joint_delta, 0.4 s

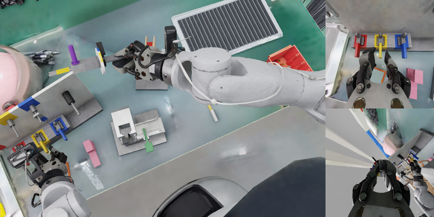R joints -50 -46 48 -118 95 18 -43, 521 -95 272, 82 43 -39, -54 33 -78, 7. L joints 77 -61 -60 -99 61 28 -32, 506 222 62, 82 -3 -57, -4 -100 -1, 23. Camera 224 2 891, 20 -16 -97, -62 -78 0

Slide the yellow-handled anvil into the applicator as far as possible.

R500500500500500500500493 L494497501511498493505477
